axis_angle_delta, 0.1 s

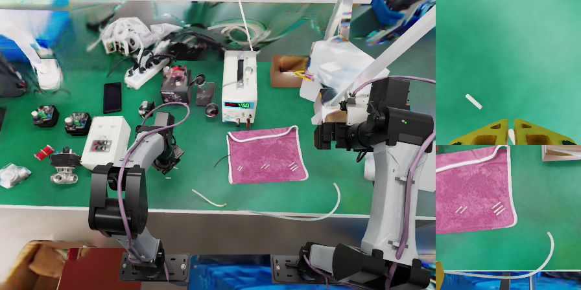R 277 -275 308, 46 0 -89, -1 -100 -1, 94. L 321 206 58, 14 -1 -99, 75 -66 11, 4. Camera -86 35 887, 51 1 -86, 1 -100 0

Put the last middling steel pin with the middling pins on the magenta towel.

right position: 0.0 0.0 0.0; gripper: 9.4
left position: 0.1 -3.9 0.2; rotation: 0.11 0.00 -0.99 10.6; gripper: 0.0
